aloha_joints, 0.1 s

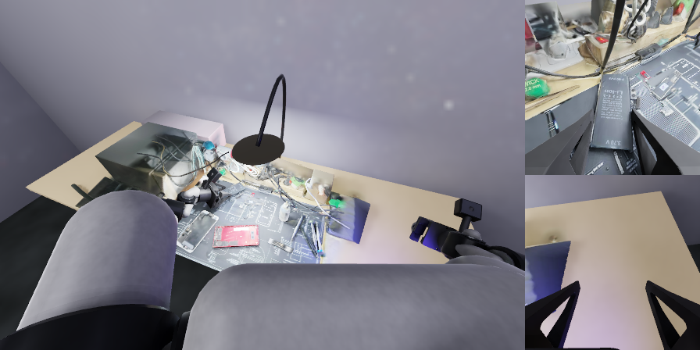R joints 47 21 56 -149 62 65 19, 313 -433 133, 61 -34 -71, -49 -87 -1, 89. L joints 7 28 4 -92 0 7 -56, 551 210 25, 53 -67 -52, -78 -62 0, 50. Torso joints 654. Base. Camera 63 61 633, 69 0 -72, 0 -100 1
[0.128, 0.485, 0.066, -1.611, -0.005, 0.117, -0.969, 0.55, 0.814, 0.373, 0.985, -2.604, 1.077, 1.133, 0.335, 0.99, 0.654, 0.000, 0.000, 0.000]

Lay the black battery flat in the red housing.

[0.134, 0.493, 0.071, -1.621, -0.001, 0.121, -0.971, 0.42, 0.814, 0.373, 0.985, -2.604, 1.077, 1.133, 0.335, 0.99, 0.654, 0.000, 0.000, 0.000]
